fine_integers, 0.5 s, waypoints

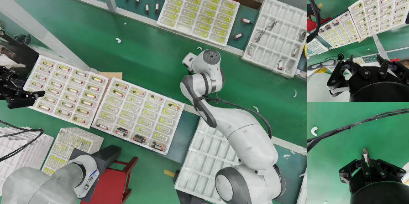R 714 -22 14, 6 5 -100, -89 -44 -8, 14. L 351 487 438, 44 -19 -88, 38 93 -2, 88. Camera 367 76 930, 13 6 -99, 36 -93 -1
71393,-2235,1410,-26097,16142,-442,1410,35073,48676,43774,5058,26032,-1526,8758

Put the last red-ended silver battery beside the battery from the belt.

69655,-1451,7505,-26031,16240,-450,0,35063,48664,43791,5058,26030,-1526,8760
